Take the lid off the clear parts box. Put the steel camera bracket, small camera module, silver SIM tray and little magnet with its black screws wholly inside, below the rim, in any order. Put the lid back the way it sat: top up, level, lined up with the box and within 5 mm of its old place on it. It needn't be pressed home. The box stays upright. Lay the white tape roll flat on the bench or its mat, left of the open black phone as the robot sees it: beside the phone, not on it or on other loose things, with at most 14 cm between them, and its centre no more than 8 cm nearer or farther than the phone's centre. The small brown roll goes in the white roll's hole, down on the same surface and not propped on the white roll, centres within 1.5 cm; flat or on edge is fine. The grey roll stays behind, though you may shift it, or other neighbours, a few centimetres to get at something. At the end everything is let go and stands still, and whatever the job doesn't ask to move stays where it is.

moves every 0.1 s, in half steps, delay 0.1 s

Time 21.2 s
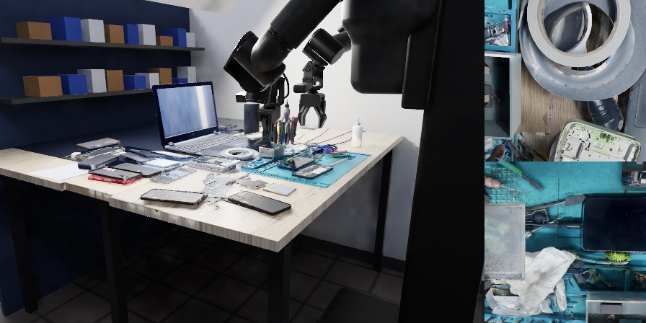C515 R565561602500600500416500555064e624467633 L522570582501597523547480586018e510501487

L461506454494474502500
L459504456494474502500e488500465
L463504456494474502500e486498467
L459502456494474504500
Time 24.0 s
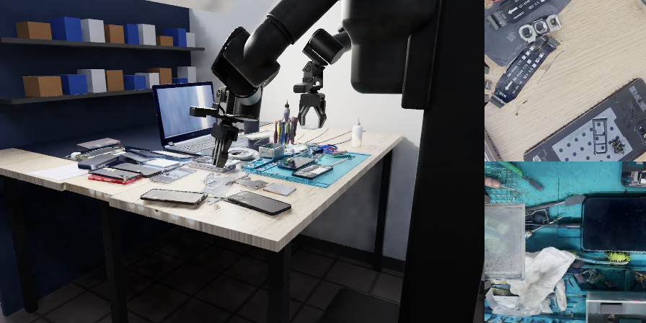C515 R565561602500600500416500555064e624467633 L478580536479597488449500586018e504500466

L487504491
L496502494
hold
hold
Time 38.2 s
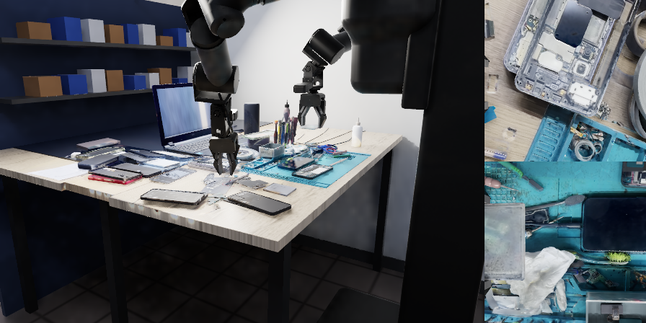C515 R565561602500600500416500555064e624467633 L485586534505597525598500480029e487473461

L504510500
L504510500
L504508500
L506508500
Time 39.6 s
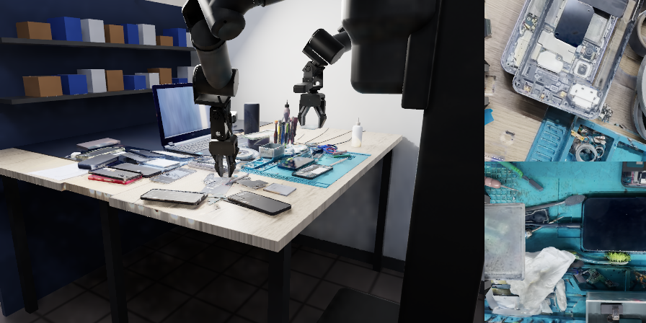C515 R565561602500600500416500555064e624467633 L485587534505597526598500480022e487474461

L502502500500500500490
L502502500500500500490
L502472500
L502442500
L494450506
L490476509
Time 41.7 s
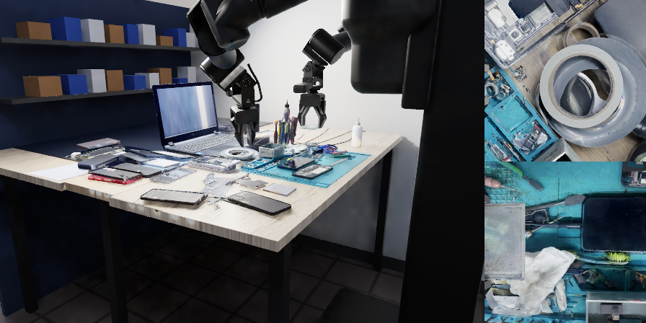C515 R565561602500600500416500555064e624467633 L502567556504597524593488534022e489479471

L543510546500474492490
L541510546498474492490
L543508546498474492490
L541508546500474492490e534542528
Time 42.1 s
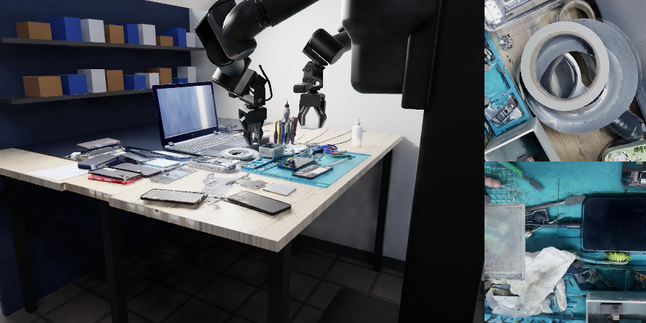C515 R565561602500600500416500555064e624467633 L509568566504597524584484551022e494485478

L543510546500474492490e536542528
L547510545497474490490
L547508547497474490490
L543508548499474490490
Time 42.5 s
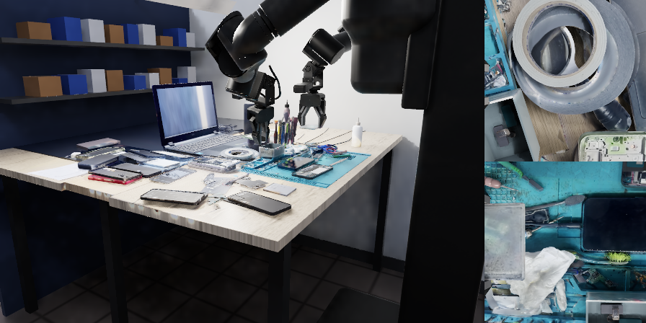C515 R565561602500600500416500555064e624467633 L516569575503597524572481567022e500492483

L545508546500474492490
L540516542498476492490
L538522538498482492490
L523520523498488496490
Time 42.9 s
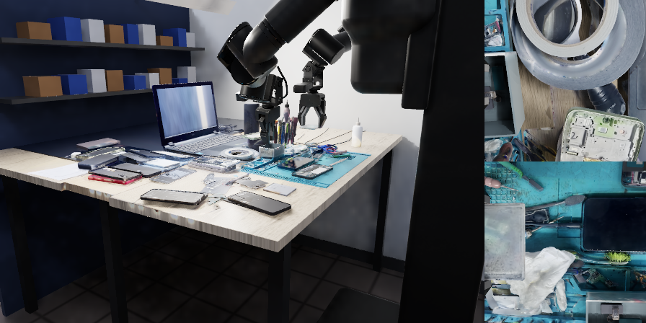C515 R565561602500600500416500555064e624467633 L523571584504597524558478578022e506496490

L513522513500494498490
L506526508
L504526504
L506522504
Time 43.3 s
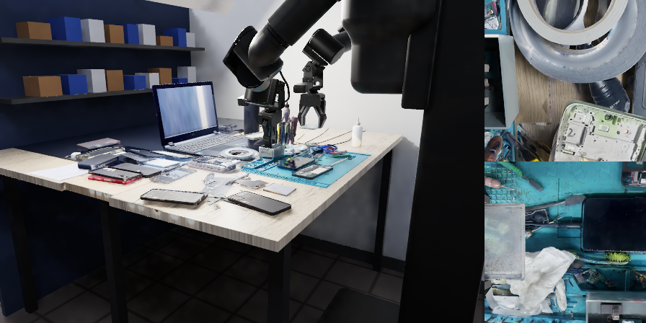C515 R565561602500600500416500555064e624467633 L525574587504597524554478581022e509498493

L504520504
L506518502
L504516502
L504516502
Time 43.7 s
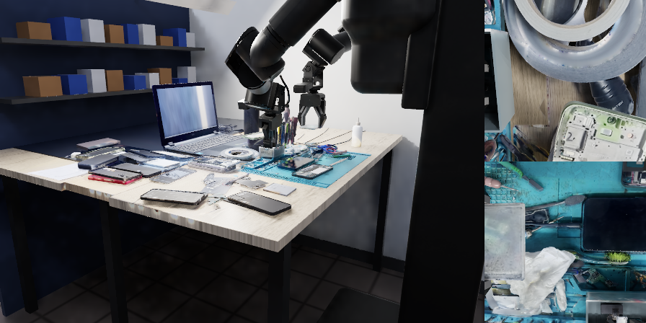C515 R565561602500600500416500555064e624467633 L525578588504597524554478581022e511498495

L504516502
L504512500500500500514
L504506500500500500509
L504504500500500500506
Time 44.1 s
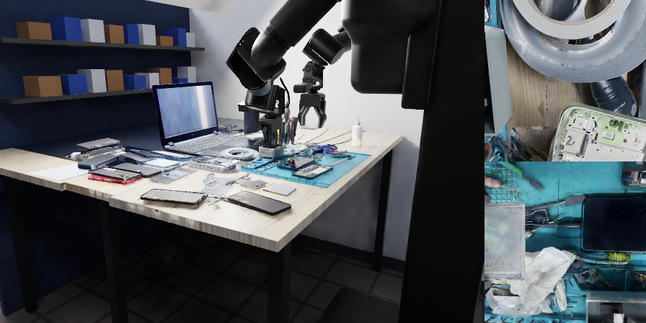C515 R565561602500600500416500555064e624467633 L525579588504597524554478581027e512498496

L504504500
L504504500
L504502500
hold
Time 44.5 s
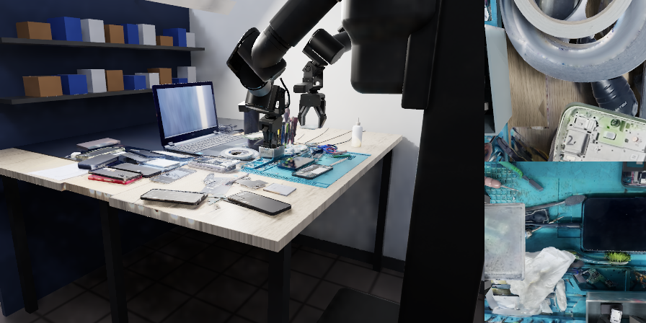C515 R565561602500600500416500555064e624467633 L525580588504597524554478581030e512498495

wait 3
L500478494
L497454488
L487450479
L476458471500500502500
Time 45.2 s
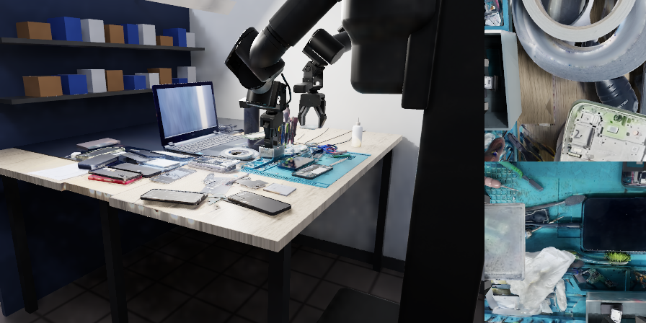C515 R565561602500600500416500555064e624467633 L526575586505597523555478581030e510498492

L461478454498500504506
L455492447498500506506
L448502439498498506500
L466502460
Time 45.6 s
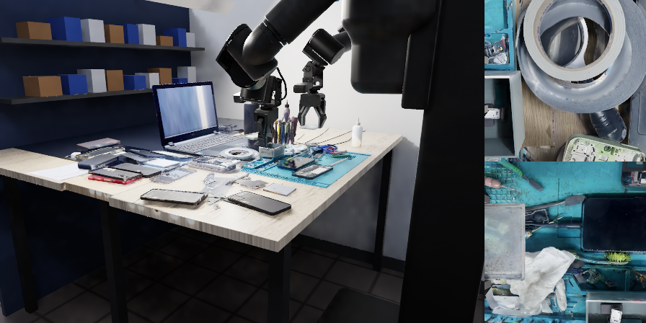C515 R565561602500600500416500555064e624467633 L519571577502597523555480581035e505497484

L468504458498500504505
L463502450498500506505
L450504439498500506500
L468502458
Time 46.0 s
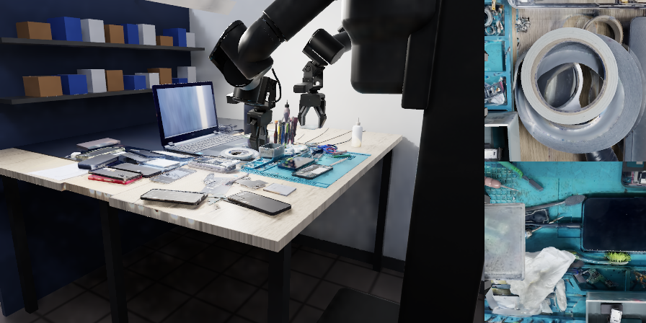C515 R565561602500600500416500555064e624467633 L511572568498598522556483581039e501496475

L466502458498498504505
L461500450500500506505
L450504439498500506500e495496442
L468502458e500500462
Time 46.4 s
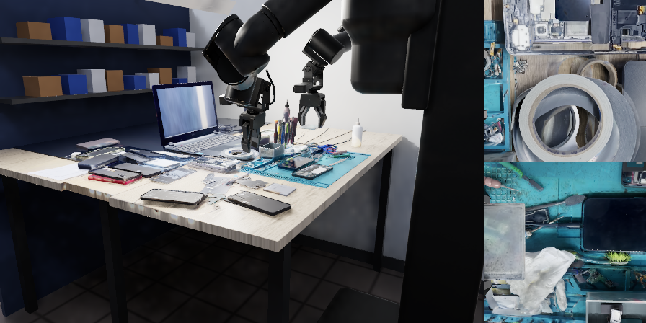C515 R565561602500600500416500555064e624467633 L504572558495598521557486581044e499494467

L472502460498498502505
L463502450498500504505
L450504437498498506500
L466502458
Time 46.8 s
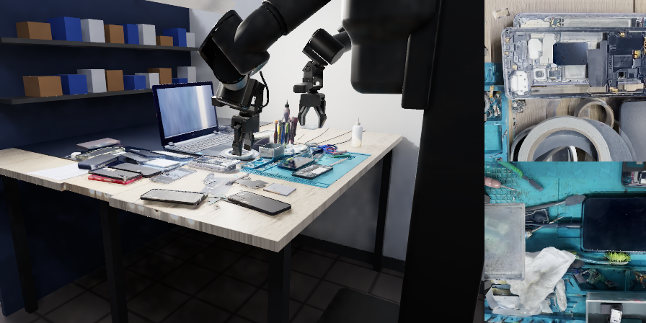C515 R565561602500600500416500555064e624467633 L497573549492598520557488581048e498493459

L470502458498500504506
L463502450500500506506
L450504437498498508500
L467502456
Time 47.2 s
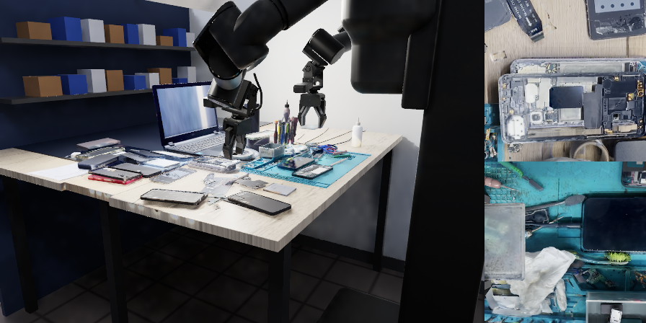C515 R565561602500600500416500555064e624467633 L490574540488597519557490582054e497490451

L474500465
L470500462500500504500e506496470
L459504450498500506505e508494465
L467508452498500504505
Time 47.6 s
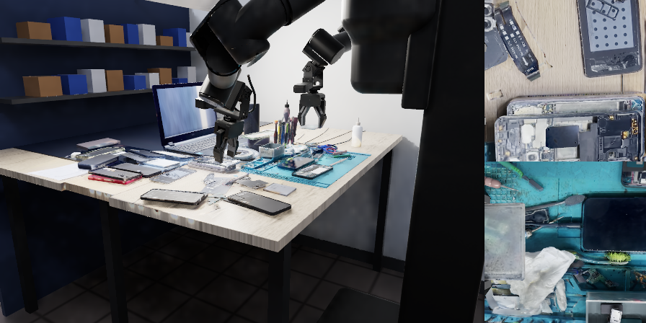C515 R565561602500600500416500555064e624467633 L483574531485597519557493582055e497488445

L467514454498498504500
L468516458498498504500
L476514467
L483514475498500502500
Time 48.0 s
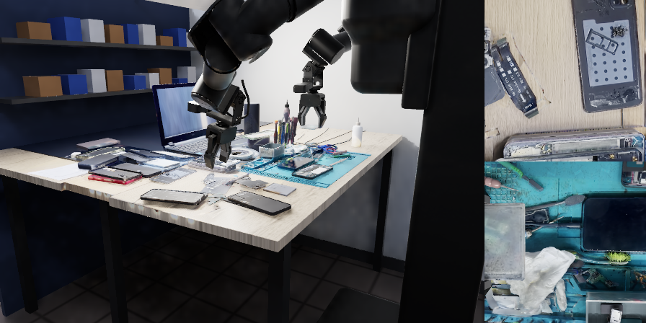C515 R565561602500600500416500555064e624467633 L477577524483597518557495582059e498486440

L487514479
L489514479498500502500
L489512483
L491512486
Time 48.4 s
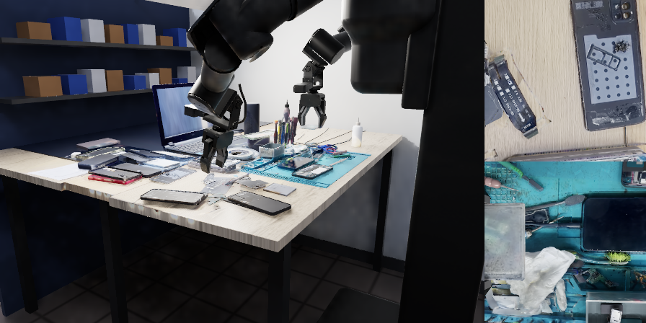C515 R565561602500600500416500555064e624467633 L475580520481597518557496582059e498486438

L491508488
L491508488
L491508488498498502500
L493508488
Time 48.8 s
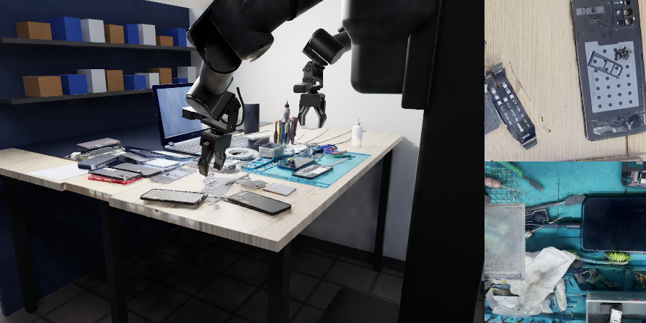C515 R565561602500600500416500555064e624467633 L473581518481597518557496582059e498486438

L495506490
L496504492
L496502496
L498500496
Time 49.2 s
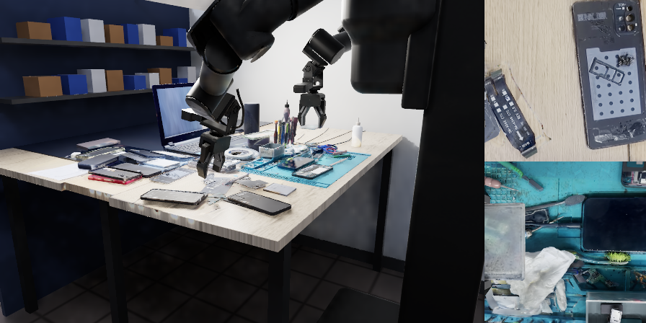C515 R565561602500600500416500555064e624467633 L473582517480597517557497582059e499486438

hold
hold
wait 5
L498504502
L494508504
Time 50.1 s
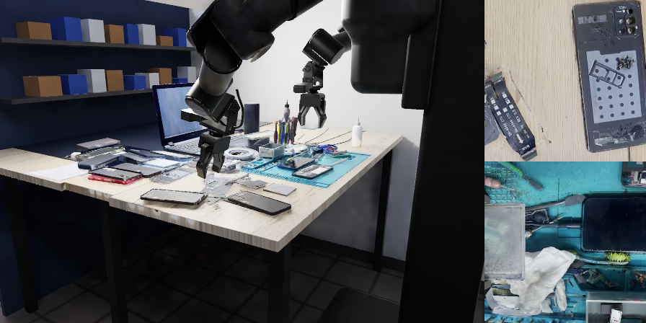C515 R565561602500600500416500555064e624467633 L472582517480597517557497582059e499486438

L490510505
L492506504
L494506504
L496510504
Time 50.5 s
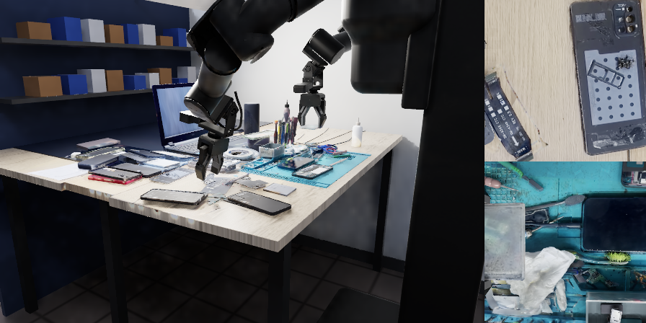C515 R565561602500600500416500555064e624467633 L471584517480597517557497582059e498486439

L496512502
L496512502
L498514500
L500512500
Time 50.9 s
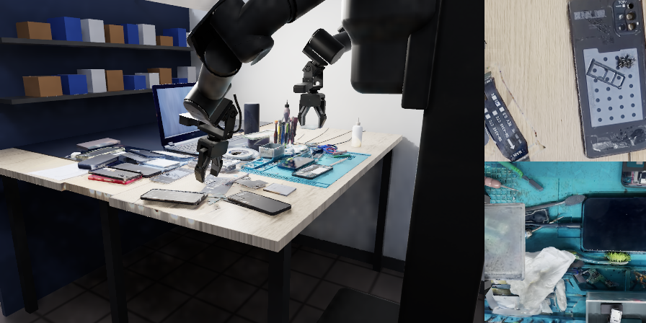C515 R565561602500600500416500555064e624467633 L471586518480597517557497582059e499487440

L502512500
L500510500
L500508500
L500506500
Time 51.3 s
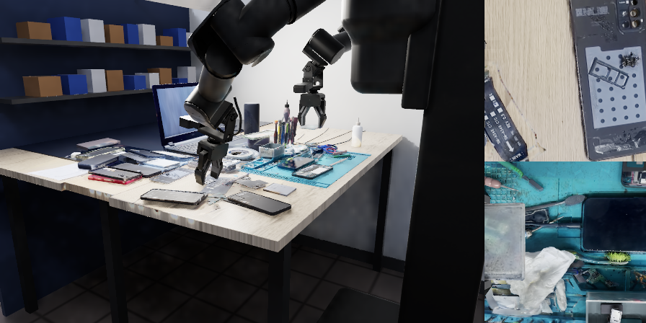C515 R565561602500600500416500555064e624467633 L471588518480597517557497582059e499488441

L500506500
L500508500
L500508500
L500500500
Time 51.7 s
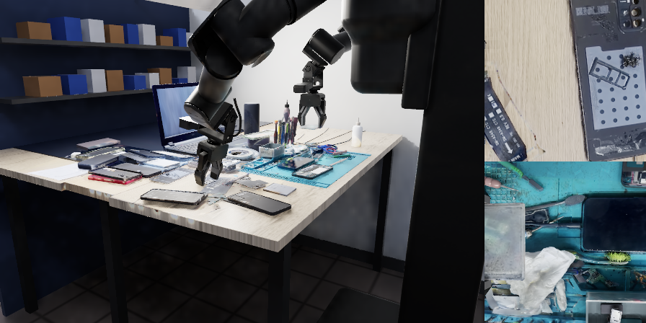C515 R565561602500600500416500555064e624467633 L471588518480597517557497582059e499488441

L500500500
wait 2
L500500500500500500481
L500500500500500500481
L498502498500500500486
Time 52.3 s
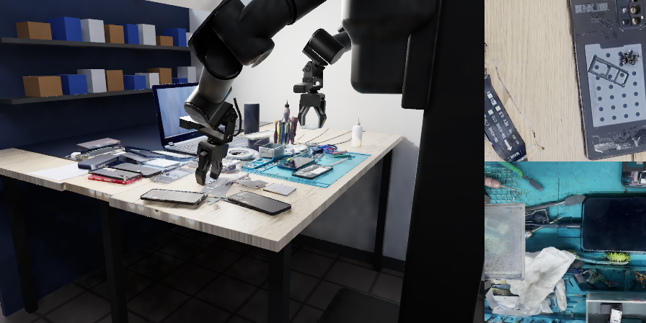C515 R565561602500600500416500555064e624467633 L471588519480596517557497582053e499488441

L498502494498500500490
L498502494498500500490
L498502496500500500490
L500472496
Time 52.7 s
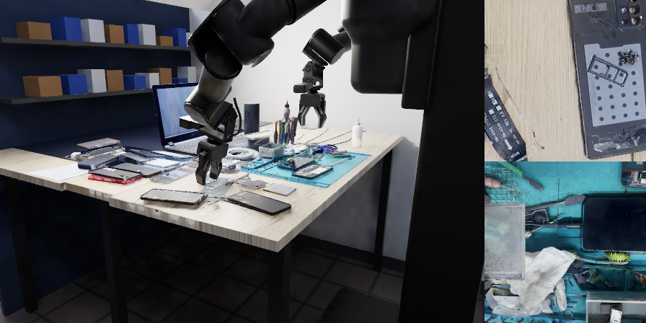C515 R565561602500600500416500555064e624467633 L471588518481597517557497582051e499488441

L500442496
L496450506
L492478508
L500494506
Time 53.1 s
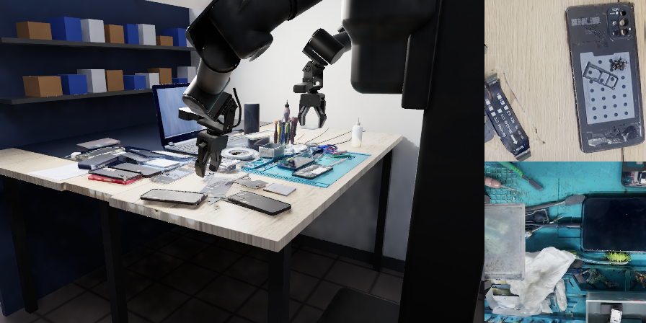C515 R565561602500600500416500555064e624467633 L471581517480597517557497582051e498485438

L500496504
L500496504
L500496504
L500496504
L498496504
hold
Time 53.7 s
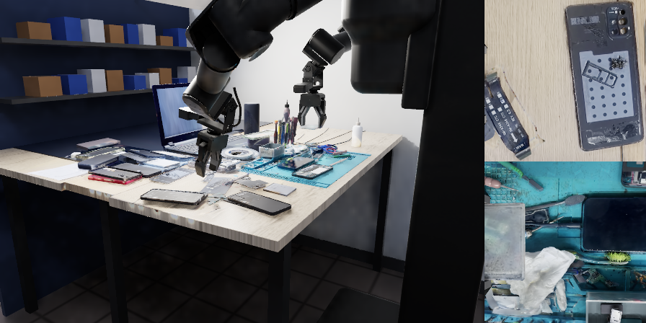C515 R565561602500600500416500555064e624467633 L471581518481597517557497582051e498485438

hold
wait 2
L526474531500500498490
L550448563502500494490
L550446573506502494490
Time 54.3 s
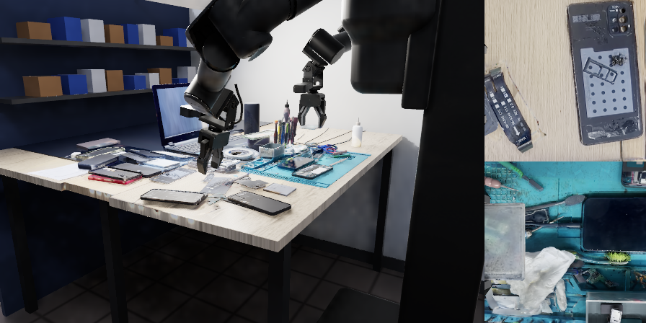C515 R565561602500600500416500555064e624467633 L474578521482597516556497583051e498485439

L535458554504502496490
L530468540502500496490
L533470544502502496490
L533478546502502496490
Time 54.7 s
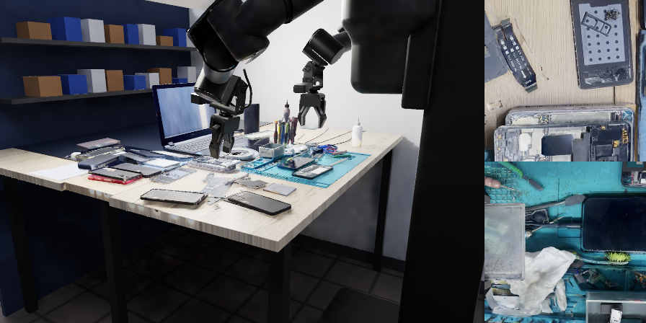C515 R565561602500600500416500555064e624467633 L482570531486597518556493582051e497487444

L535484548502500496490
L541494554502500494490e512530537
L547500559504502494490e515536543
L551506559504500492490
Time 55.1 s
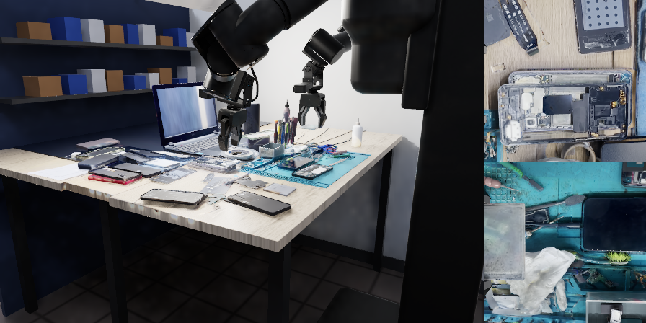C515 R565561602500600500416500555064e624467633 L489567541489597519556490582051e497490450

L534506538
L534504540500500496490
L541506548500500496490
L553506559502502494490
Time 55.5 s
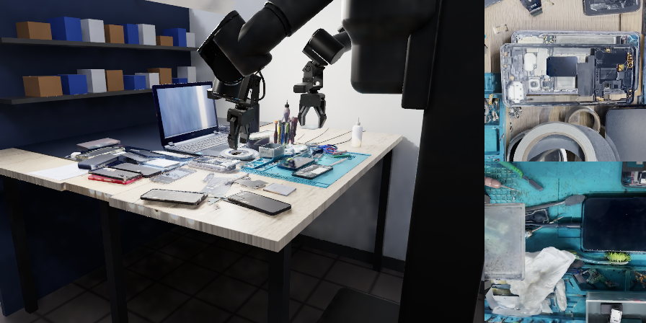C515 R565561602500600500416500555064e624467633 L496567550492598520556487582051e499494458

L534504538
L534504538500502496490
L537504548500500494490
L550502561502500494490
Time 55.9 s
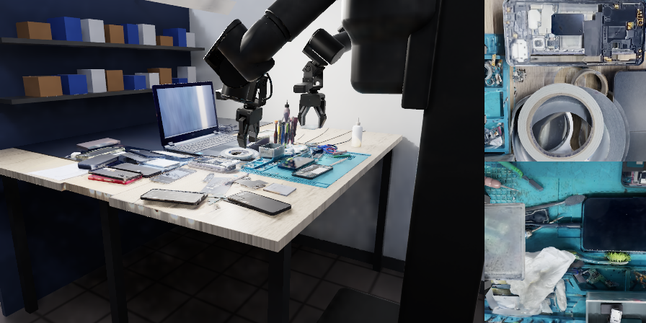C515 R565561602500600500416500555064e624467633 L504568560496598521556485582051e501497466

L532502540
L534504540502502496490
L537506548500500496490
L549504559502500494490
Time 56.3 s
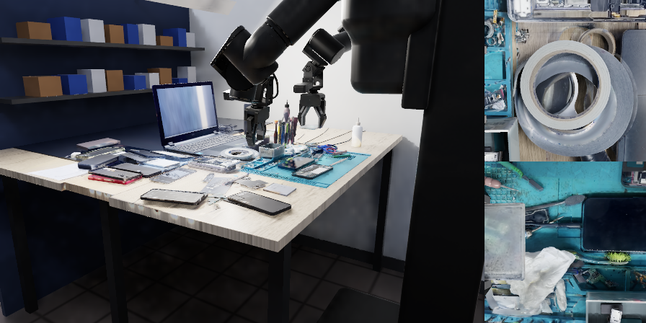C515 R565561602500600500416500555064e624467633 L511569569499598522555482581051e504499474

L534502540
L528502534500502496490
L530504540
L539504548502502496490
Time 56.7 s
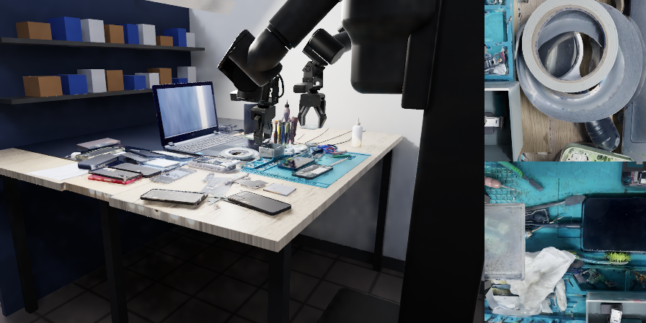C515 R565561602500600500416500555064e624467633 L518569578502597523555480581051e508501483

L534506542
L520506527500500498490
L513514517
L507524512e499490518
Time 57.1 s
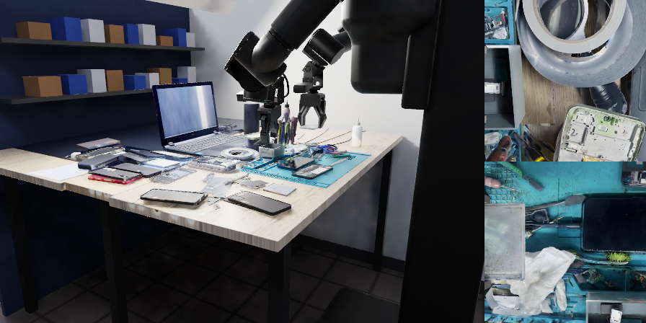C515 R565561602500600500416500555064e624467633 L524570585505597524555478581051e511501490

L506526508e499490516
L500518506
L502514506
L502510504
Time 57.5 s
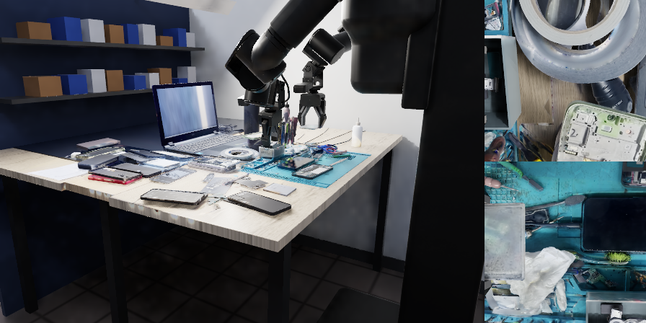C515 R565561602500600500416500555064e624467633 L525574587505597523555478581051e511500492

L500512504
L500514504
L500514502
L502512502
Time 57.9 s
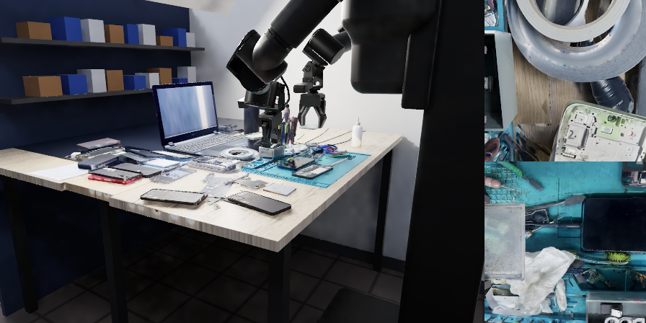C515 R565561602500600500416500555064e624467633 L525576588505597524555478581051e512500494

L500508500500500500514
L502504500500500500507e494494502
Le494494502
L496502498
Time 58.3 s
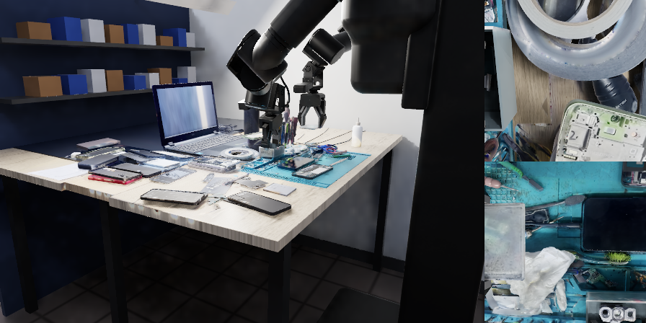C515 R565561602500600500416500555064e624467633 L525577588505597524554477581059e512499494

hold
hold
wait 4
L498478494
L495454488
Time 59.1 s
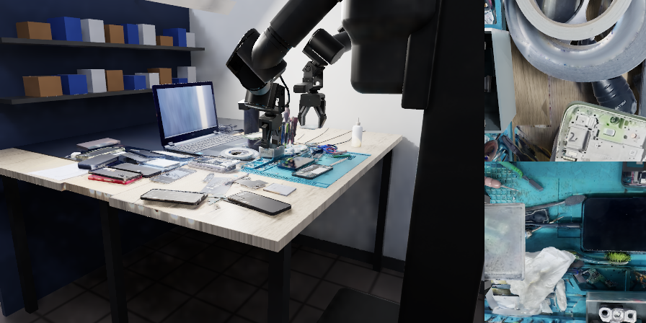C515 R565561602500600500416500555064e624467633 L525577587505597523555478581058e511499494

L483456485498488498500
L473472484496476498500
L471490480492468496491
L473500478492464494491
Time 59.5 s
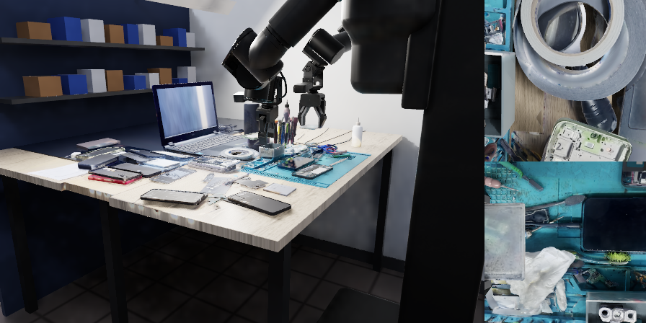C515 R565561602500600500416500555064e624467633 L520570584502598521545480587057e509499490

L469502478492462496489
L467504476490462497493e495502488
L469502478492462494491e494496492
L463502478490464499494
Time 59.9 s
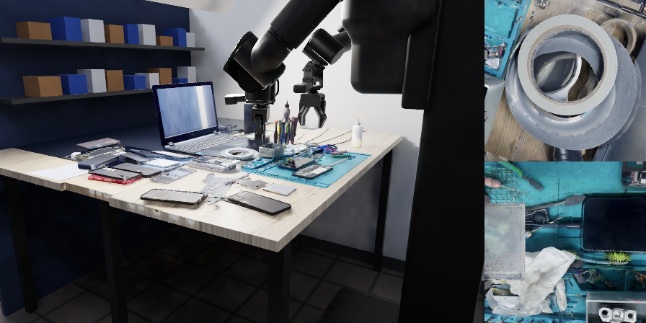C515 R565561602500600500416500555064e624467633 L514571580500599515518485597044e510501487

L467504480490464497491
L473506484492462496494
L475512483492464496500
L479516483492470496500e492490508
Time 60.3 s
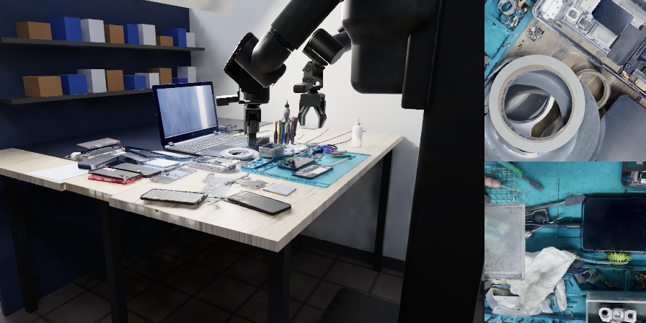C515 R565561602500600500416500555064e624467633 L506571575498600508491492599035e510501487

L481516485494476496500e484484509
L475510489494482500500
L482508493496484500500
L492508494496486498500
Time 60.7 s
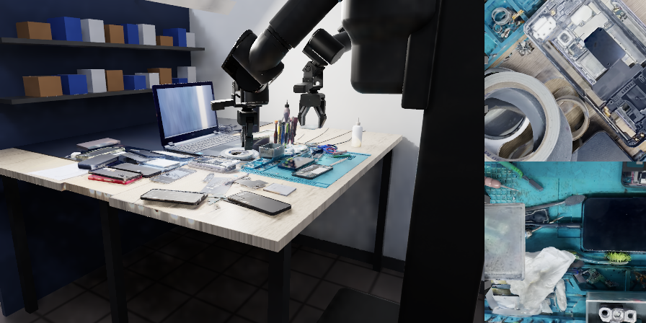C515 R565561602500600500416500555064e624467633 L502574573499600503475497597035e509500488

L496508496498488498500e490488509
L496510494498490498500e486484509
L488506495496492502500
L488506495496488500500
